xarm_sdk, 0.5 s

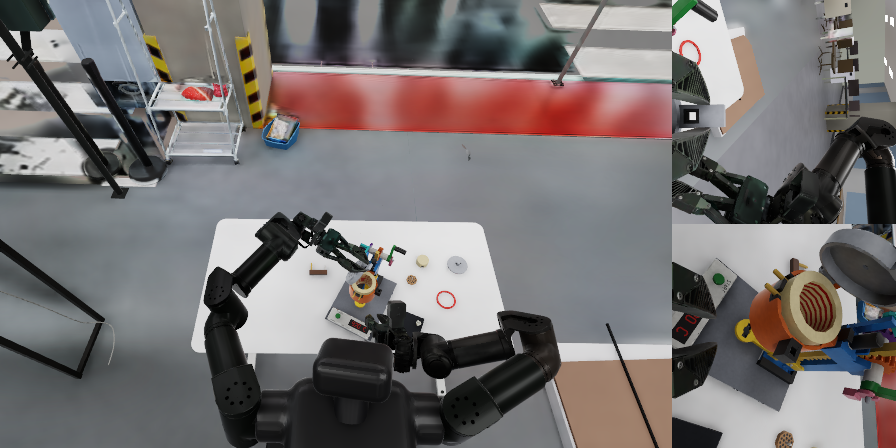R 347 -105 172, 67 20 -71, 12 -98 -16, 24. L 461 -63 320, -43 -86 -29, -89 45 -1, 22. Camera -109 45 1399, 56 -1 -83, 2 -100 2
right.set_servo_cartesian([347.2, -105.3, 171.8, -167.3, -43.2, -1.6])
right.set_gripper_position(215)
left.set_servo_cartesian([461.1, -63.3, 319.7, -178.6, -73.0, -118.1])
left.set_gripper_position(194)

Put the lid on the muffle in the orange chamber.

right.set_servo_cartesian([347.0, -105.2, 171.6, -167.3, -43.2, -1.5])
left.set_servo_cartesian([448.6, -87.5, 301.8, -176.4, -64.7, -120.0])
left.set_gripper_position(145)
